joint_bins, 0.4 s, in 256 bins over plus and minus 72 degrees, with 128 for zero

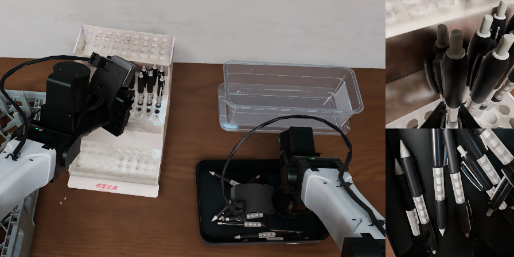R joints 0 98 60 -43 0 -87, 322 -257 64, 14 1 -99, 99 -7 14, 32. L joints -19 109 75 7 16 7, 510 34 201, 73 -53 -44, -58 -81 0, 9. Camera 2 -7 879, 53 -10 -84, -4 -100 9

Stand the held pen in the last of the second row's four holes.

128 128 128 128 128 128 91 128 128 128 128 128 128 0
